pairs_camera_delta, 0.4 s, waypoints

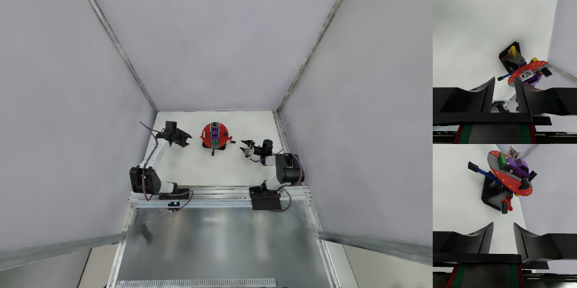R 186 6 977, -90 -26 35, 13 -93 -36, 48. L -193 -27 935, 24 -4 97, 45 -88 -15, 45. Camera 970, -2 -49 -87

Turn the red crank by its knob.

done
